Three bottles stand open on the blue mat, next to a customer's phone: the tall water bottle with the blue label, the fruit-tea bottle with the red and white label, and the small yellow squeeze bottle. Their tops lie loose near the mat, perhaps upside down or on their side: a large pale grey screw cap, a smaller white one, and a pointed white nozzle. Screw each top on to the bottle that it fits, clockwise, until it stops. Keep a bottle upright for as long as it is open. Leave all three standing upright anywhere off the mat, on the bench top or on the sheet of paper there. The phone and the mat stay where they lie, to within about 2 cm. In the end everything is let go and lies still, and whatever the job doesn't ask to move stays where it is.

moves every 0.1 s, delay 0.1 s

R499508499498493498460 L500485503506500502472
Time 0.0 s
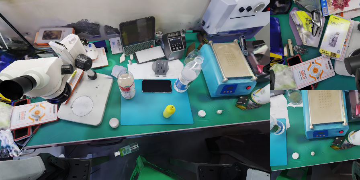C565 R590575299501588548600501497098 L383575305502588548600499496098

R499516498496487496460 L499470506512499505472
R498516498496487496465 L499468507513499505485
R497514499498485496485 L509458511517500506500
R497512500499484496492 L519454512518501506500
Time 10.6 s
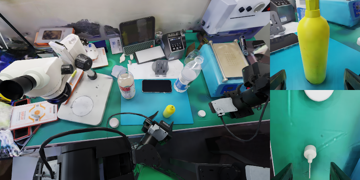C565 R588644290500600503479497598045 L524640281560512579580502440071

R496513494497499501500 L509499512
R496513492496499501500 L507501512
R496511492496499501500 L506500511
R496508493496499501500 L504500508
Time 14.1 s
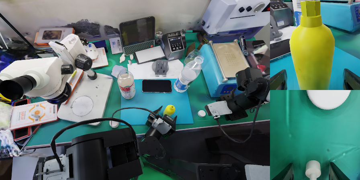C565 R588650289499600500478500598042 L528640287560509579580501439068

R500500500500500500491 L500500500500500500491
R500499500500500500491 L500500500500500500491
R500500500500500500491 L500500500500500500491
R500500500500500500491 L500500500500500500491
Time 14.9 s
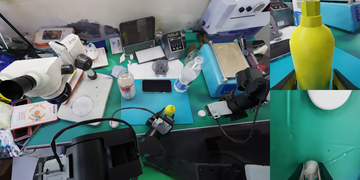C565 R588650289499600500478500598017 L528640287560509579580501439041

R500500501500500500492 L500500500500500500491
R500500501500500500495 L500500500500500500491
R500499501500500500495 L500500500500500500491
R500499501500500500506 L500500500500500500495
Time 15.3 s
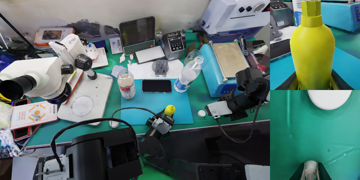C565 R588650289499600500478500598016 L528640287560509579580501439035

L500500500500500500495
R500485501 L500500500500500500495
R500470502 L500500500500500500506
R492459506501499500500
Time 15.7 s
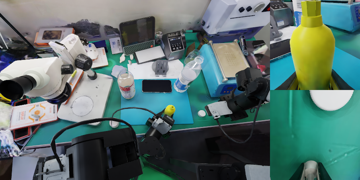C565 R587650288499600499478501598016 L528640287560509579580501439035

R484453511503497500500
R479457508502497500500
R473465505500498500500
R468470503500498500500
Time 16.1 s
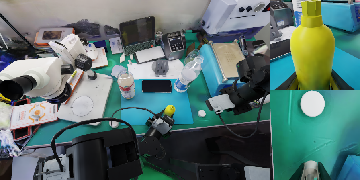C565 R582638292499600500473500596016 L528640287560509579579501439035

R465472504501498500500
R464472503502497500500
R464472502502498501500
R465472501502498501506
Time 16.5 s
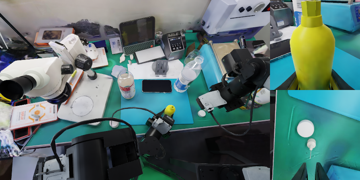C565 R571632293500600498466502594012 L528640287560509579579501439035

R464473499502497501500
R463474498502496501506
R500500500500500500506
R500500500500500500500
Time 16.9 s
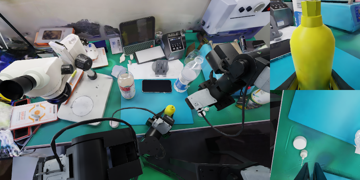C565 R559625292500600499459501591008 L528640287560509579579501439035

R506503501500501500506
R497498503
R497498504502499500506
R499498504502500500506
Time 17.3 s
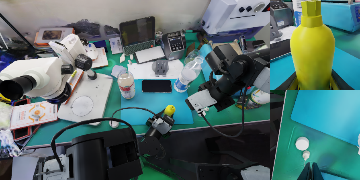C565 R559626291500600497459503591004 L528640287560509579580501439035

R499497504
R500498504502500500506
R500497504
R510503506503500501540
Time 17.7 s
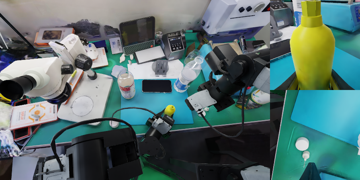C565 R559626291500600497459503591000 L528640287560509579579501439035

R521508508503499501540
R529514509504499501527
R530515510505498501506
R524514511506497501500
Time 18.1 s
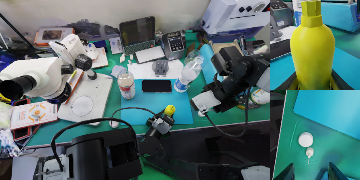C565 R564629291500600496460504591041 L528640287560509579579501439035

R519510512507496501500
R514506512507497501500
R510506511507497501500
R507507510506498501500
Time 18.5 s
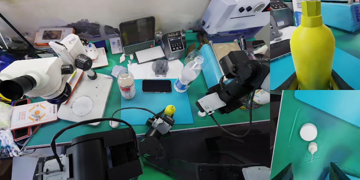C565 R571634292500600497458503591044 L528640287560509579579501439035

R505508509505498501500
R505507509505499501500
R505507509505499501500
R505508508504500500500
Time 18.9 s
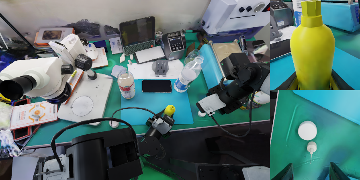C565 R572636292499600499457501590044 L528640287560509579579501439035

R505509507504500500500
R504506507503500500500
R504504507503500500500
R504501508503500500500
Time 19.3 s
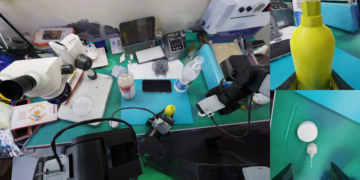C565 R572638292499600499456500590044 L528640287560509579579501439035

R503501507503501500500
R503500507503501500500
R503500506503501500500
R503500506503501500500
R503500506503501500500
R503500506503501500500
R503500506503501500500
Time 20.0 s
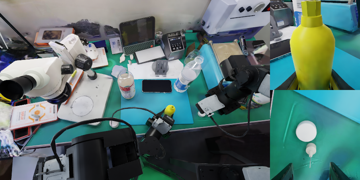C565 R572639293499600500456500590044 L528640287560509579579501439035

R503500505
R502500503
hold
hold
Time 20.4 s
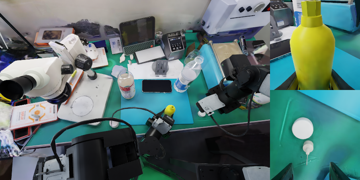C565 R573639294499600502457498590044 L528640287560509579579501439035

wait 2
R502508498
R503516496499500500500
R502515497
R501514501
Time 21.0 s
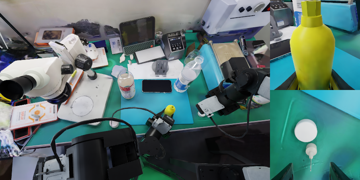C565 R574641293499600501457499590044 L528640287560509579579501439035

R500513503
R500514502
R500512502
R500510503
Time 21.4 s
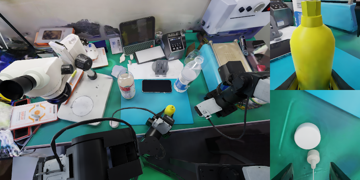C565 R574645292499600500457499590044 L528640287560509579579501439035

R500510503
R500510502
R500510501
R500509501
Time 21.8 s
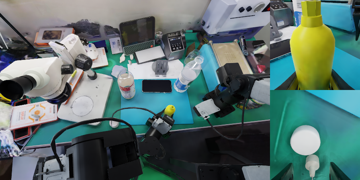C565 R574648292499600501457499590044 L528640287560509579579501439035

R500506501
R500504501
R500503501
R500502500
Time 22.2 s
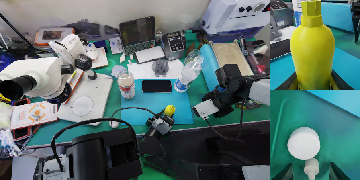C565 R574650293499600502457498590044 L528640287560509579579501439035

R500502500
R500502499
R500502499
R500502499
R500502499
R500502499
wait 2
